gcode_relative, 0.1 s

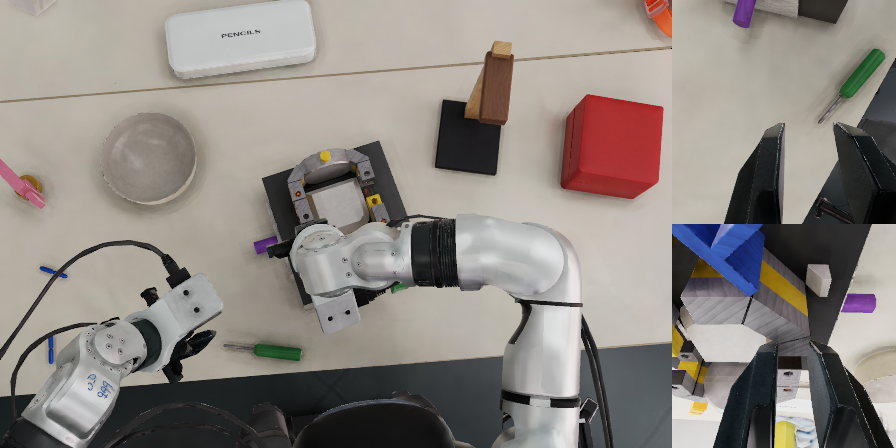R 283 27 101, 37 7 -93, -19 98 0, 16. L 198 164 115, 23 -44 -87, -89 -46 0, 28. Camera 93 22 938, 24 -3 -97, -12 -99 0

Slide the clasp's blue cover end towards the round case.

T1 G91 G1 X-0.2 Y0.1 Z-0.4 A0.0 B0.0 C0.0 S0.0
T2 G91 G1 X0.0 Y0.0 Z0.0 A0.0 B0.0 C0.0 S28.3
